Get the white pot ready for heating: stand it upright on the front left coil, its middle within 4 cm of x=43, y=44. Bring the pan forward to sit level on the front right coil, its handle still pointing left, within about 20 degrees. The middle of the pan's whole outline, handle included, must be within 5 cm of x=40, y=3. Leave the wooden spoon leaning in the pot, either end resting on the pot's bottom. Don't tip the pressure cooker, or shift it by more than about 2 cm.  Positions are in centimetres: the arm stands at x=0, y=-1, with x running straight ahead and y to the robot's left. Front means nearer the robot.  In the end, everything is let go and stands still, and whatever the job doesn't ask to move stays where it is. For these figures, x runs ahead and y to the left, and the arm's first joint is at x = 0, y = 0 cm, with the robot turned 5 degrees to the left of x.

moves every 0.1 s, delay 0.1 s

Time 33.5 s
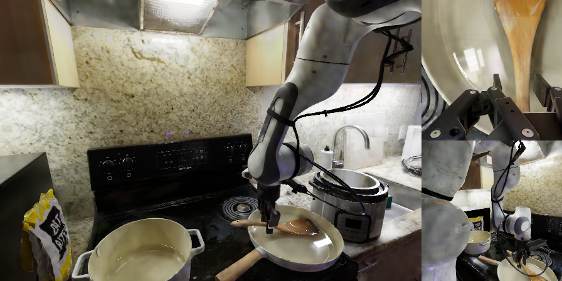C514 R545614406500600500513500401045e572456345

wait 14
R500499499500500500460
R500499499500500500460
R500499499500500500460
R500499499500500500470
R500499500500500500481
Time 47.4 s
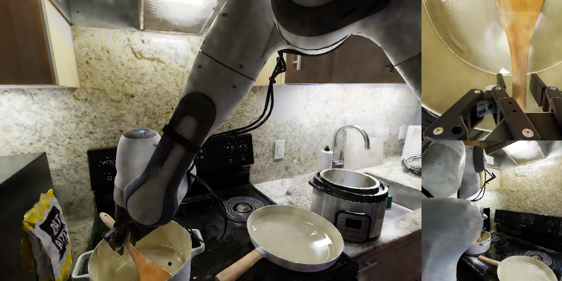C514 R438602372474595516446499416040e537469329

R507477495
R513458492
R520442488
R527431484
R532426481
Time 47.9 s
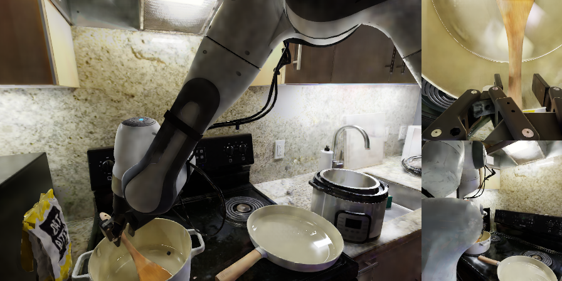C514 R437593372473595517446500416042e541464327

R533435481
R532445481
R527467484498499498500
R521484487498499499500
R516496489497498499500
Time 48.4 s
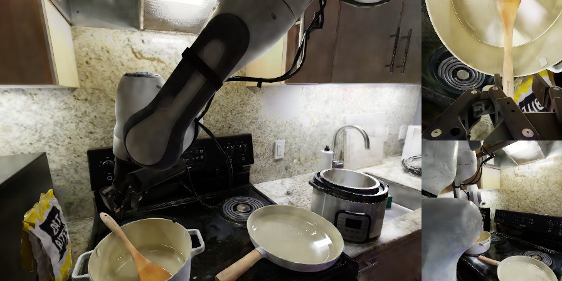C514 R443572369474595518445501417042e554453321

R512501491497499499500
R510500492497499499500
R508499493497498499500
R507497494
R506497496
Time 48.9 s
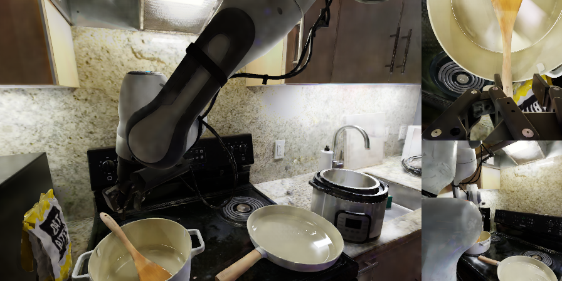C514 R445572367474595516445499416042e555452320

R504497498
R502498499
hold
hold
hold
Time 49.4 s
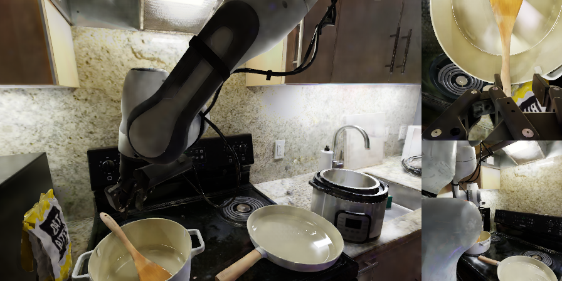C514 R447571367475596515446499416042e557451320

hold
hold
hold
hold
hold
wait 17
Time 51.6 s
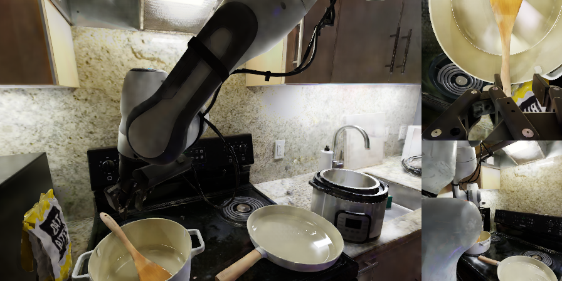C514 R446571367475596515446499416042e557451320

done
